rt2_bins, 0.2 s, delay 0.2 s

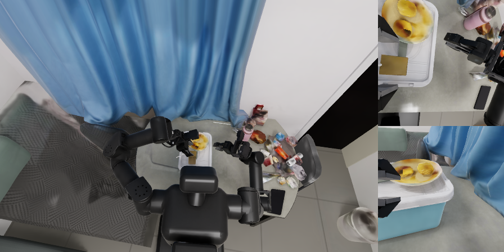R 436 -131 231, 36 72 -59, -14 -59 -80, 27. L 343 36 346, 6 -51 -86, -100 -9 -1, 64. Camera -187 23 1410, 55 3 -84, 6 -100 1

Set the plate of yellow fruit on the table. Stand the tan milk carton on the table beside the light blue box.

0 129 131 128 132 135 131 200 126 126 127 132 129 122 104
